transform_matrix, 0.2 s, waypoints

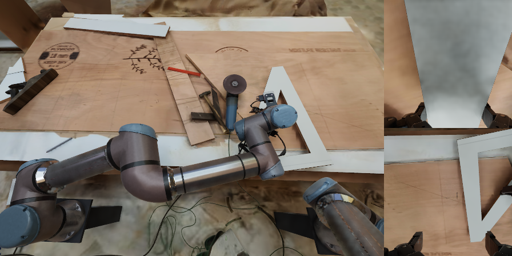R 367 -612 406, 46 -1 -89, 3 100 0, 87. L 498 -337 60, 52 -22 -82, 39 92 1, 78. Camera 82 1 754, 43 4 -90, 3 -100 -3
right matrix: -0.886 0.028 0.463 0.367 0.025 1.000 -0.013 -0.612 -0.463 0.000 -0.886 0.406; gripper: 0.087
left matrix: -0.757 0.391 0.524 0.498 0.325 0.921 -0.217 -0.337 -0.567 0.006 -0.824 0.060; gripper: 0.078

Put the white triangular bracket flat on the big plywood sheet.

left matrix: -0.757 0.391 0.524 0.496 0.324 0.921 -0.218 -0.338 -0.568 0.004 -0.823 0.057; gripper: 0.037
